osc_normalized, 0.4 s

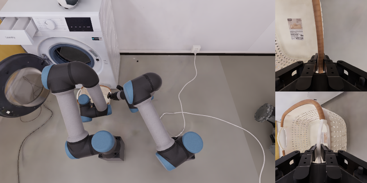R 441 324 187, 21 74 -64, -8 -64 -76, 8. L 350 502 175, 19 21 -96, -98 11 -17, 8. Camera -153 42 1373, 48 2 -87, 1 -100 -1

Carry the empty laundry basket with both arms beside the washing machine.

[-0.009, -0.142, 0.035, 0.000, 0.000, 0.000, 0.99, -0.008, -0.137, 0.032, 0.000, 0.000, 0.000, 1.00]
